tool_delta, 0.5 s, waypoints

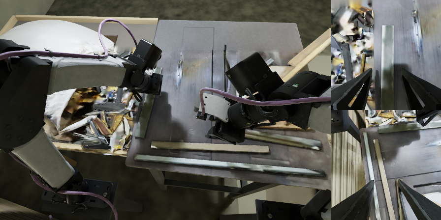R 96 484 211, -48 87 12, 27 1 96, 47. L -93 568 418, 8 87 49, 98 1 -18, 58. Camera 619, -5 87 48, 100 6 0

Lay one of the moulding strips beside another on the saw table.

R516479563512501479499 L497500502500499501499
